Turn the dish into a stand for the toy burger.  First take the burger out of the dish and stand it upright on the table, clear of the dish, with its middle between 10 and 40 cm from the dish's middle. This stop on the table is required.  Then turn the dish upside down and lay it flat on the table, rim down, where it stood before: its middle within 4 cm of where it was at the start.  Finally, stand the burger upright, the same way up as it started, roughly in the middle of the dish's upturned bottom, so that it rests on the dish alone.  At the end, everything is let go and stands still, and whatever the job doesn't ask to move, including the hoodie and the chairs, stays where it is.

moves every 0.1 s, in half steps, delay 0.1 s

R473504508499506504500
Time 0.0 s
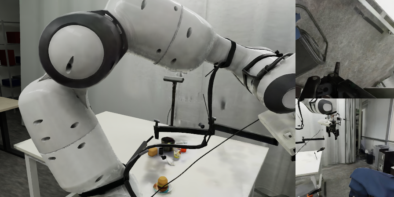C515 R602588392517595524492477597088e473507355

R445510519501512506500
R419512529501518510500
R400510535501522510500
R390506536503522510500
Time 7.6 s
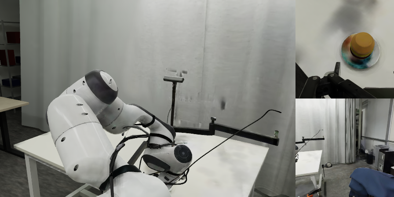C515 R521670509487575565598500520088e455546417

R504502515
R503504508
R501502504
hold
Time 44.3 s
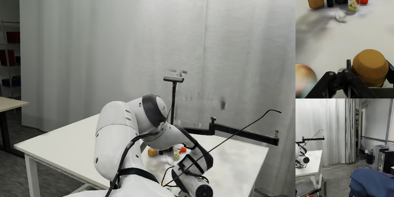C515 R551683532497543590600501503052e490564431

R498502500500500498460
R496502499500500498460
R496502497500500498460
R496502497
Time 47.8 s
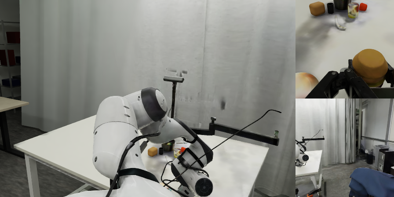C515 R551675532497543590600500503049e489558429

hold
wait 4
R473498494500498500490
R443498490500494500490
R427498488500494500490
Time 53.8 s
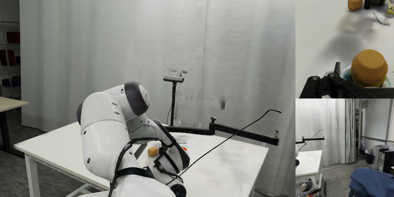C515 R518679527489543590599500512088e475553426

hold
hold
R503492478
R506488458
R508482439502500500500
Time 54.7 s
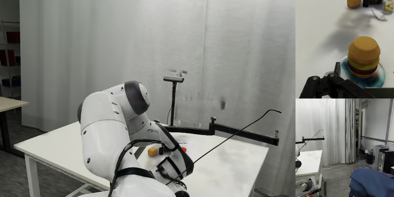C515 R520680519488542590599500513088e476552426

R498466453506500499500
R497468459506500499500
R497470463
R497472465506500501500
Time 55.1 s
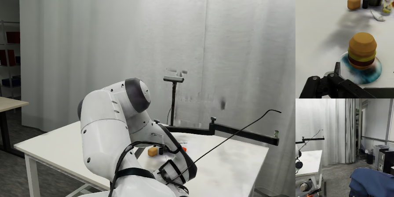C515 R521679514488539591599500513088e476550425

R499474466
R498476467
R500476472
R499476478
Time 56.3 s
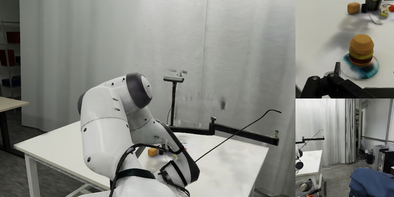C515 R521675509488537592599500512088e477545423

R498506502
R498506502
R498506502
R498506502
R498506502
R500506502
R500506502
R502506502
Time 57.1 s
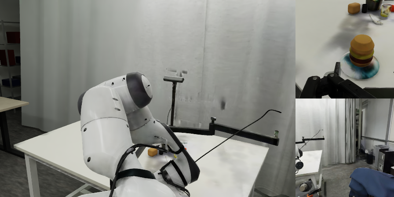C515 R520674509488537592599500513088e477545423

R502504502
R502504502
R502504502
R502504502
R501504504
R500502502
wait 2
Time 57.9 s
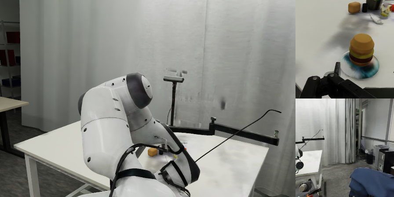C515 R520675509488537592599500513088e478545423

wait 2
R507492475502500500500
R515484448
R515484448
R519478436504502501500
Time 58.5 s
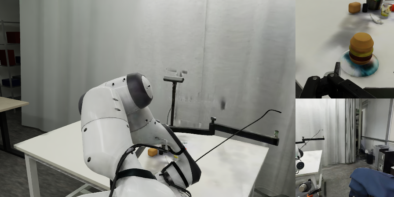C515 R521675507487537592599500514088e478545423

R515470437
R511466437e528454472
R507466450e528454472
R506464456
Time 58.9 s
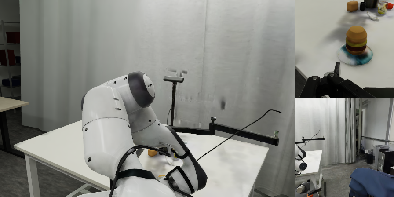C515 R524675499487536592599501514088e480544422

R503464462
R499466464
R499470466
R501472466
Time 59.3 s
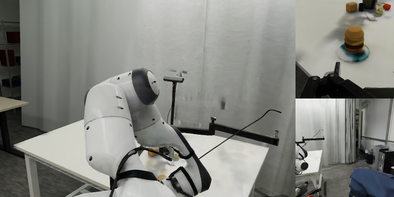C515 R525673495487536592599501513088e482541421

R502472468
R504472468505500497500e523468477
R504472468e525468477
R503474474
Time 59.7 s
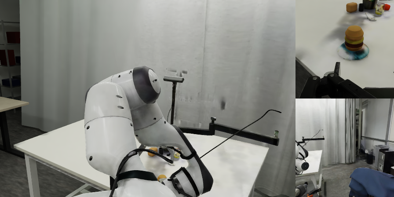C515 R526672492487536592599501514088e483540420

R499478480
R494480487
R491482489
R491484489
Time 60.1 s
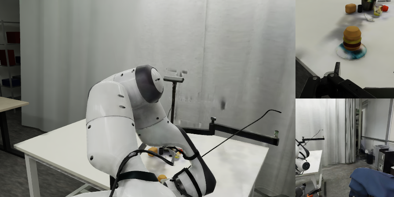C515 R527671491487535593599501513088e485539419

R493484489
R495484489
R497488494
R499492496
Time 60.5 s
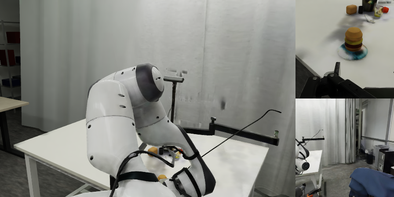C515 R526670490487534593599500514088e485537418

hold
hold
R502506500
R502506502
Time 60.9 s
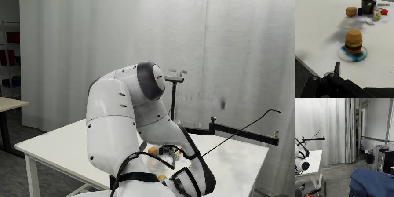C515 R526668489488534593599500513088e486536417

R502506502
R502506502
R502506502
R502506502
R502506502
R502506502
R502506502
R502506502
R502506502
R502504502
R502504502
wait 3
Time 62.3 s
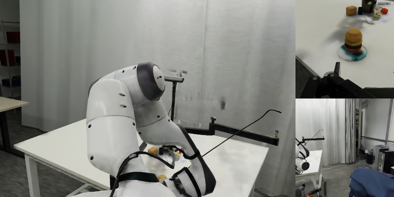C515 R526669489488534593599499513088e486536417

hold
hold
hold
hold
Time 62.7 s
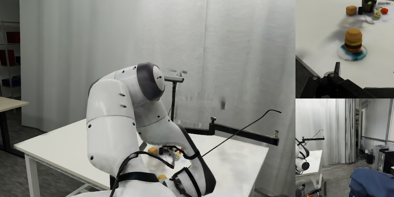C515 R526669490488534593599499513088e486537417

hold
hold
hold
hold
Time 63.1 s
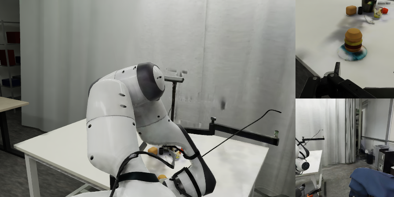C515 R526669490488534593599500513088e486537417

hold
hold
hold
hold
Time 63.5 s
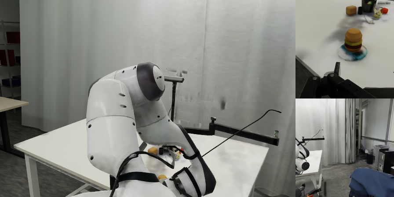C515 R526669490488534593599500513088e486537417

done
